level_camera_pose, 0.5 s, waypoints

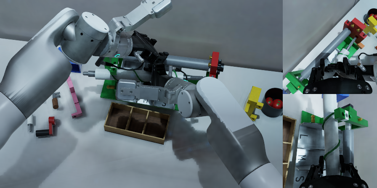R 20 924 570, -42 65 64, 2 -70 72, 33. L 36 806 576, 56 71 42, 59 1 -80, 40. Camera 1043, 0 87 49, 100 0 0
R505731393458565564502430572033 L509701394556571542559501420040

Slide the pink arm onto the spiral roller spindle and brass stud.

R507731393459564564502430572000
